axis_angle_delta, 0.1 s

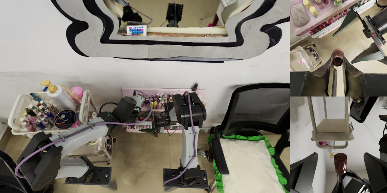R 278 -9 100, -6 93 -35, -100 -6 1, 86. L 272 23 189, 61 -36 -71, -51 -86 0, 16. Camera -97 -41 950, 55 1 -83, 3 -100 0

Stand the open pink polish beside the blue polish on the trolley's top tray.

right gripper: 8.7
left position: -0.3 3.1 2.6; rotation: 0.16 0.23 0.96 5.2; gripper: 0.0
